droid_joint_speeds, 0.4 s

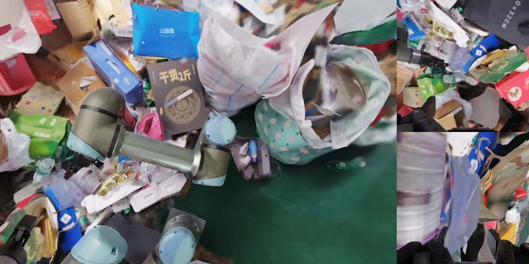R joints 97 -23 105 -224 -48 42, 615 179 213, 49 75 -45, -6 55 84, 56. L joints 73 -125 113 -103 -81 -14, 378 279 716, 45 3 -89, -1 100 3, 87. Camera 12 -14 1308, 8 -21 -98, -94 -35 0

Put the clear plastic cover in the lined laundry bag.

[0.12, 0.22, -0.36, 0.05, -0.08, 0.12, 0.36, 0.00, 0.00, 0.00, 0.00, 0.00, 0.00, 0.00]
